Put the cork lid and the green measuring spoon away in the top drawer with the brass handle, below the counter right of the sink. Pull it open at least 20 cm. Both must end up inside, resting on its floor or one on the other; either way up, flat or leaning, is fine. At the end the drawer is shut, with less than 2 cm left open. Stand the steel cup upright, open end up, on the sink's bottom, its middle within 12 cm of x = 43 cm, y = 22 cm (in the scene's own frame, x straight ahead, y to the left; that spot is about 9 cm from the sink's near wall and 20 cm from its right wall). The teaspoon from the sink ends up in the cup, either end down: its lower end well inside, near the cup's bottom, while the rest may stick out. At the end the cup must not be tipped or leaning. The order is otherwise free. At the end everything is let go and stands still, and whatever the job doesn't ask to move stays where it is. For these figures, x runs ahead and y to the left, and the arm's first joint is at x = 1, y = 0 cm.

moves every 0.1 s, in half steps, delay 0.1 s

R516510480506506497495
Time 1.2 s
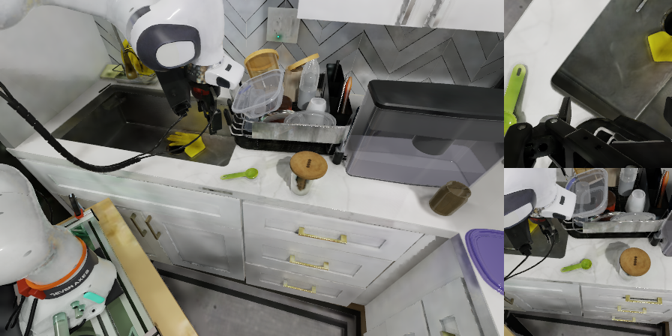C547 R469607394488597519457477587088e389510305

R531518459513514495495
R545528439519520492488
R548528425523522492491
R545526420525522491494
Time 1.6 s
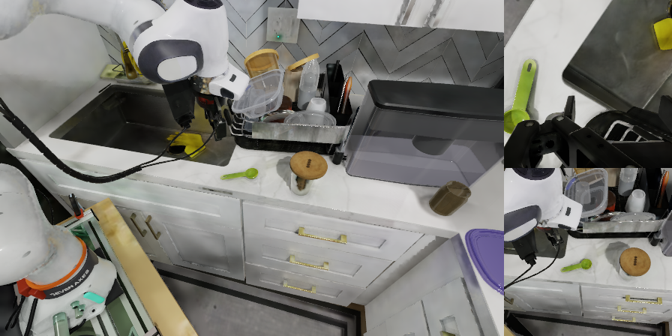C547 R476612388493596526464474589074e388510304

R543524422525522491492
R541524424525522489492
R542524426525522489492
R543524424527522489490
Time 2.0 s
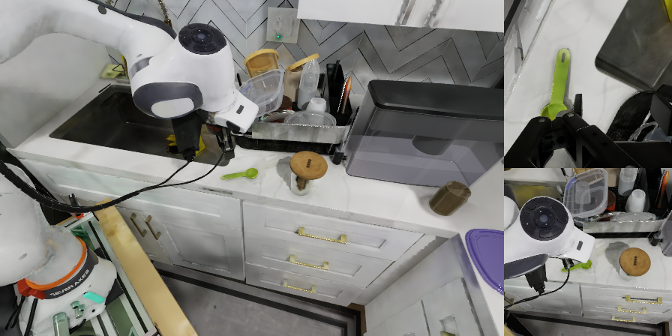C547 R484617376501593537473465590066e387511300

R544524424527522489492
R544524424525522489494
R546526429525522489493
R548528433525522489493
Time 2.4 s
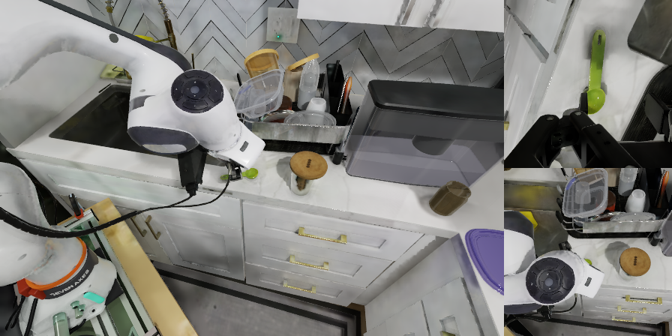C547 R492622364511587547483455588056e387511296

R549532437525522489495
R551538441523522488495
R554546446523524488495
R556550448521522488500
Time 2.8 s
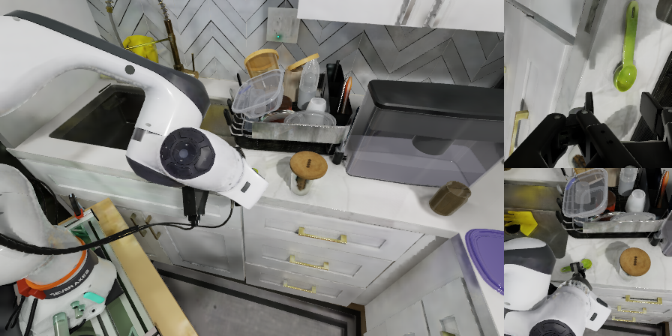C547 R499627354522579557491443582045e391511294

R560554450519522488500
R566556451519522488500
R572554452517524488500
R575558456517522488495
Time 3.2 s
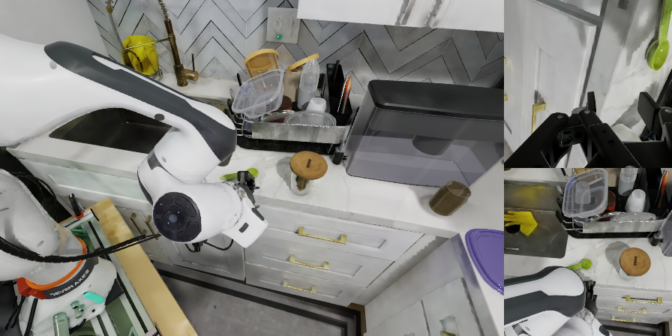C547 R506635346534571562499434575046e400512297

R579560460520522486495
R581564461518522486500
R581572461516522486500
R581578461515522488500
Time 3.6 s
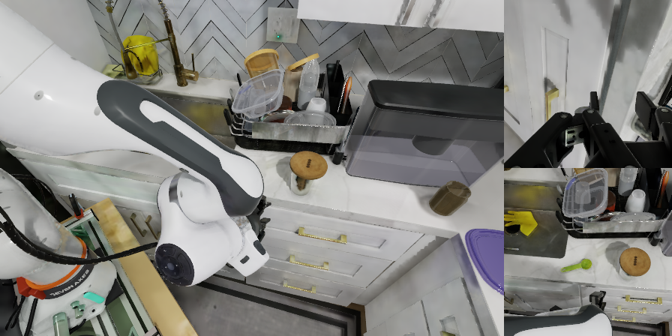C547 R514643341545560566505425566040e412514309

R579582458515522488500
R579586456515522488500
R577588454515522488500
R575590458517522490500
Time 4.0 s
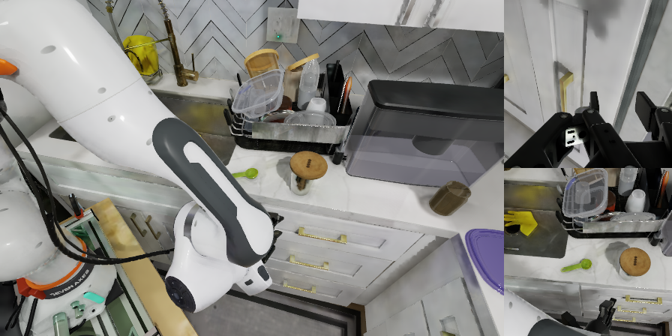C547 R524655335558549565509417555040e430524326

R574586468515520490500
R571578478513516491500
R566566487511512491500
R559552492511510493500
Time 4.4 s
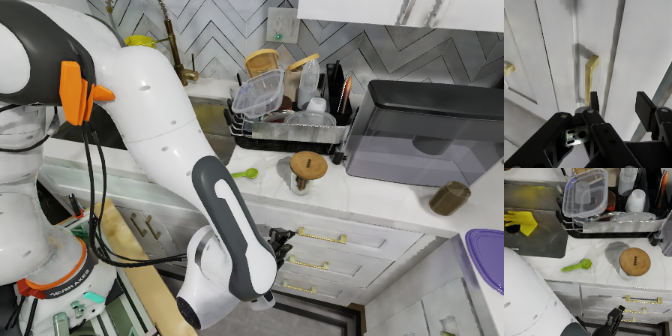C547 R531665332565543563511413549041e441534333

R549536493509508493500
R542524499507506495500
R538514504506506497500
R533508508506504497500
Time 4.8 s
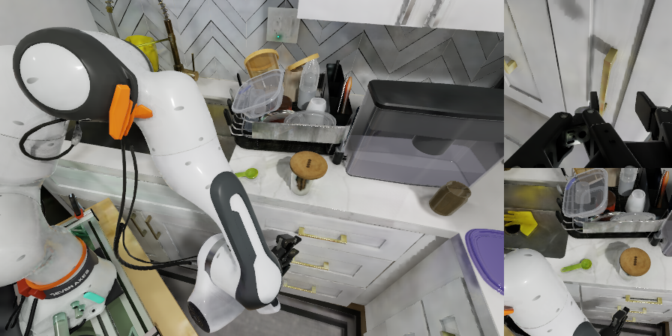C547 R536670332567541562511412547041e447541336

R531506509506504497500
R529506507504504496500
R530508505504504498500
R528508505
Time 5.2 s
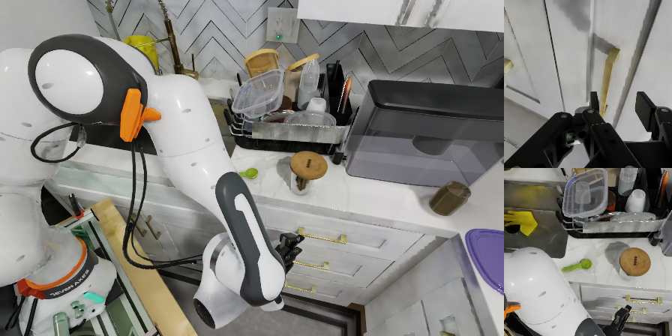C547 R538672334568540562510412546041e448543337

R524506501
R520504498
R517502496
R517500494
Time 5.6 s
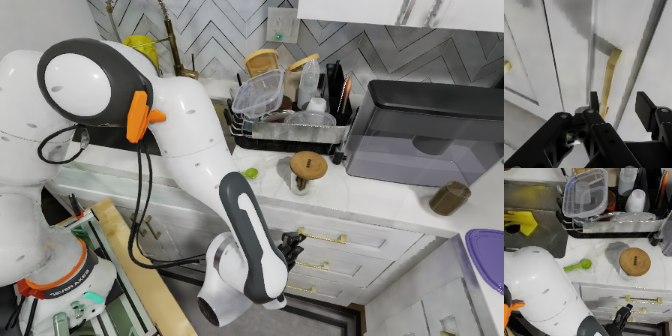C547 R540672335568540562510412546041e449544337

R513500495
R508500497
hold
hold
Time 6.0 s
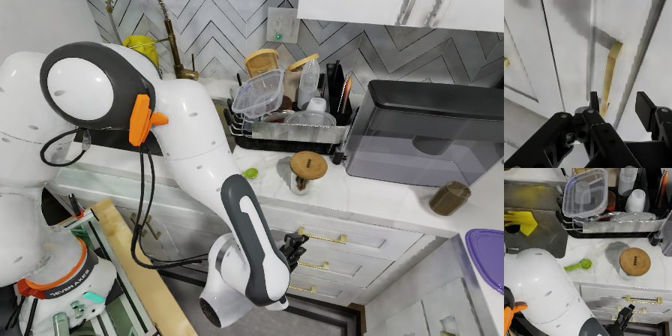C547 R541672334569539561510411544041e450545336

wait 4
R511508511
R523514525
R538524536500500500494
R546532543500500500494
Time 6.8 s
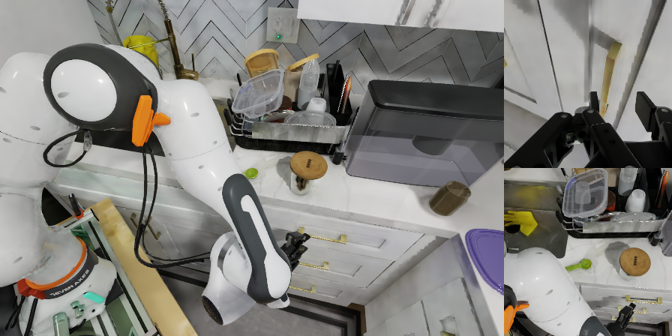C547 R544673337569538561510411544039e451546337

R544532539
R541532533
R528522519498498502466
R517514508498500502466
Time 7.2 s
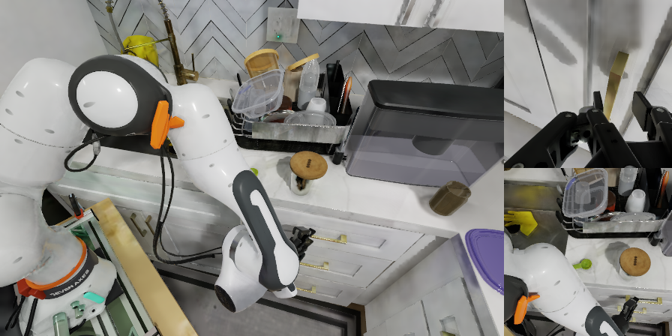C547 R550677343569537562510410543026e453550339

R510508499498500502469
R504504496498500502479
R504498498498500500488
R504498498498500500488
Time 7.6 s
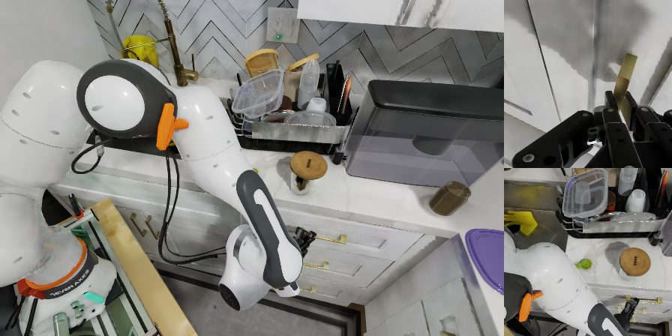C547 R550678343569538562510411544012e453551339

R504498498498500500488
R504498498
R504498498
R504498498
R504498498
R499498476
R495498453
R488498424
R481498395
R480498387
R475498375
R476498371
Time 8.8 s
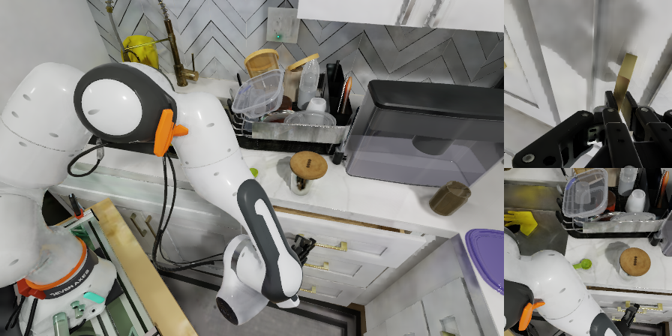C547 R548678333568538562510411543012e455552336

R479498381
R479498383
R479498383
R482500391
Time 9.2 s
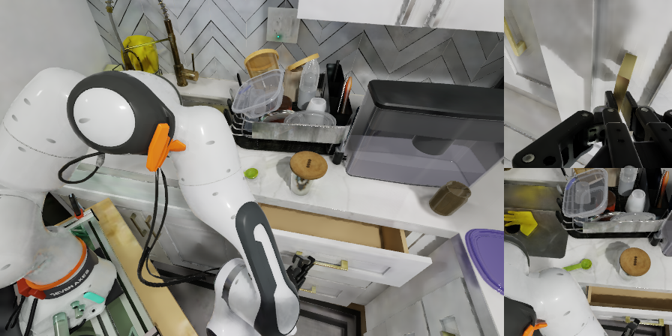C547 R545678319568538562511410543012e458552330

R480500389
R480500385
R482500391
R480500389
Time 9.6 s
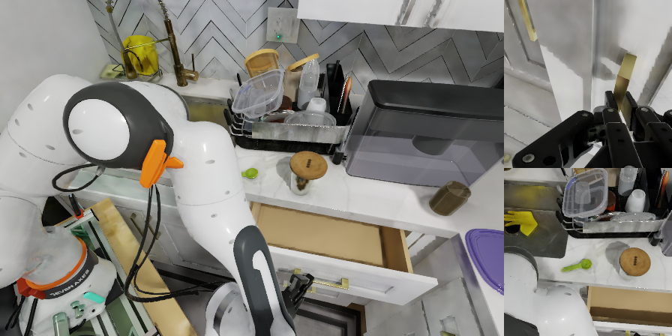C547 R542678306569538562511410543012e460554324

R480500387
R485500402
R486500410
R487500416
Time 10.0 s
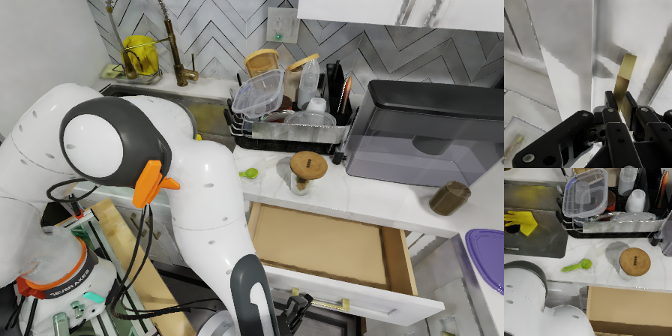C547 R539678294569538561511410543012e463556319

R493500439498498500526
R497500457498498500526
R499500474498496500526
R497498492498494500516
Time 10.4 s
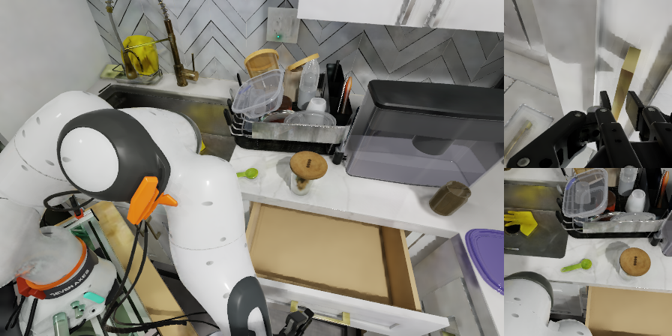C547 R538678286571538560512411544031e464557315

R496498502500494500507
R493496505500494500500
R494496503
R494496501
